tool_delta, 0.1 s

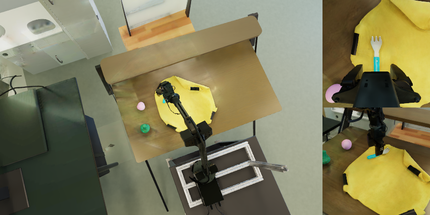R 20 1016 263, -2 100 3, 97 3 -26, 56. Camera 1060, 0 98 19, 100 0 0

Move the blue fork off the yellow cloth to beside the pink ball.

R495501503499499499500
